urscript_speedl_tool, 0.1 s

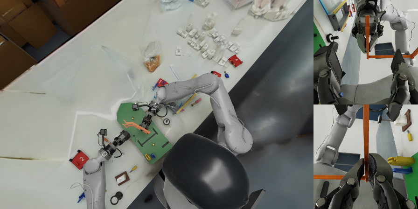R -87 986 152, -49 2 -87, -10 99 8, 6. L -173 980 133, 70 0 72, 10 -99 -9, 78. Camera 1186, 0 95 30, 100 0 0

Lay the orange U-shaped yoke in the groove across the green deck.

speedl(in_tool([0.000, 0.000, 0.000, 0.00, 0.00, 0.00]), a=5) # right
rq_move(255) # right
speedl(in_tool([-0.006, 0.009, 0.021, 0.00, 0.00, 0.00]), a=5) # left
rq_move(178) # left
